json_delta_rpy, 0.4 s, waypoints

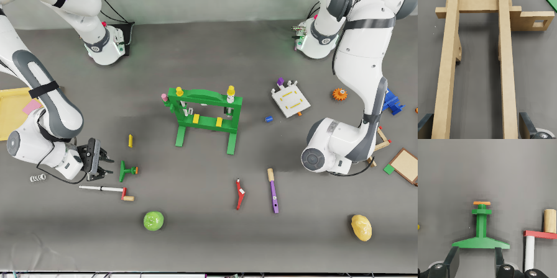R 614 -395 99, 0 39 -92, 100 1 1, 38. L 566 518 20, -23 55 -80, 92 39 1, 85. Camera 827 39 1061, -32 -4 -95, 0 100 -4

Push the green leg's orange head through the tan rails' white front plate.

{"right": {"position": {"x": 0.0, "y": -0.1, "z": -0.1}, "rotation": {"roll": -0.7, "pitch": 0.2, "yaw": -0.1}, "grip": 0.45}, "left": {"position": {"x": -1.1, "y": 2.2, "z": -0.1}, "rotation": {"roll": -0.2, "pitch": -0.5, "yaw": -0.9}, "grip": 0.99}}
